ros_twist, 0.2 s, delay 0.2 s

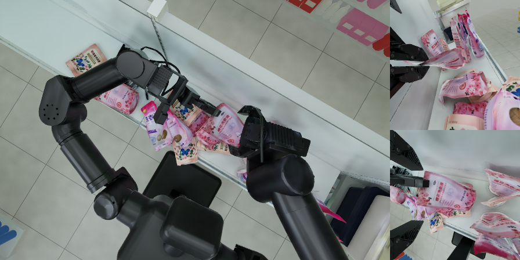R 381 11 282, 1 30 -95, -96 -25 -9, 103. L 417 91 195, 14 -80 -58, 32 59 -74, 10. Camera 265 93 989, 7 4 -100, 51 -86 0

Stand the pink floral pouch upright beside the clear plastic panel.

right_twist: {linear: {x: 0.011, y: -0.006, z: 0.012}, angular: {x: -0.21, y: -0.07, z: 0.03}}
right_gripper: {position: 0.103}
left_twist: {linear: {x: 0.000, y: 0.000, z: 0.000}, angular: {x: 0.00, y: 0.00, z: 0.00}}
left_gripper: {position: 0.000}
